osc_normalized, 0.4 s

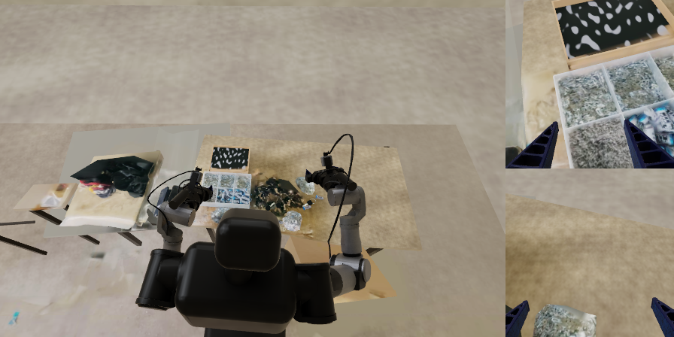R 540 -309 129, 78 23 -58, 30 -95 2, 103. L 428 203 110, 77 -18 -61, -23 -97 -1, 59. Camera -103 -42 1246, 48 3 -87, 7 -100 1

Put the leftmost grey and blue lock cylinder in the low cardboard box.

[0.000, 0.000, 0.000, 0.000, 0.000, 0.000, -1.00, -0.118, -0.327, -0.023, 0.075, 0.076, -0.383, 0.30]
